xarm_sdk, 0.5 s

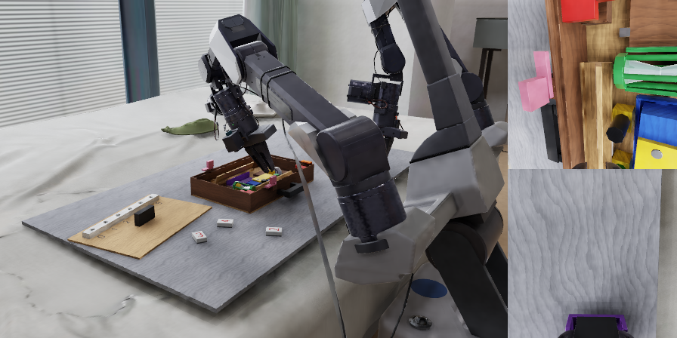R 163 -227 53, 0 24 -97, -99 10 3, 26. L 319 52 82, -41 -24 -88, 91 -4 -41, 12. Camera -256 941 436, 54 -78 -32, -82 -57 0
right.set_servo_cartesian([162.8, -227.0, 52.9, 178.4, 13.9, -96.2])
right.set_gripper_position(231)
left.set_servo_cartesian([319.3, 52.2, 82.4, -155.1, 13.6, 93.5])
left.set_gripper_position(106)

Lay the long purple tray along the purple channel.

right.set_servo_cartesian([177.9, -249.4, 59.3, 180.0, 14.9, -91.6])
right.set_gripper_position(0)
left.set_servo_cartesian([319.2, 52.2, 82.3, -155.0, 13.6, 93.5])
left.set_gripper_position(101)
